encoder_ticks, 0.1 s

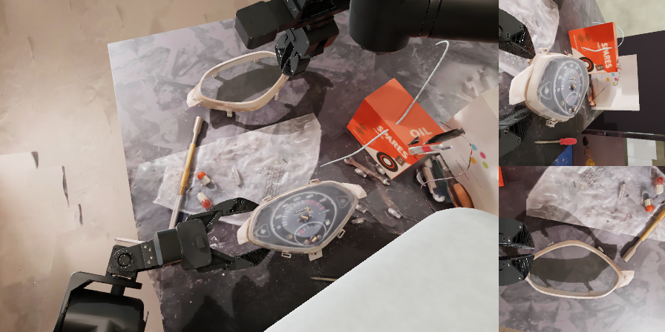R joints -92 -36 97 -97 -18 45 62, 524 -115 124, 9 15 -98, 97 20 12, 6. L joints 14 31 -17 -109 7 -6 -65, 258 2 51, -1 -97 -25, -100 3 -7, 66. Camera 170 60 783, 27 -8 -96, -28 -96 0
998,1639,3157,949,1845,2562,2758,6,2208,2398,1856,813,2122,1980,1310,66

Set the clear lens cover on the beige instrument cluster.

1000,1680,3166,1077,1857,2486,2795,48,2208,2398,1856,813,2122,1980,1310,54
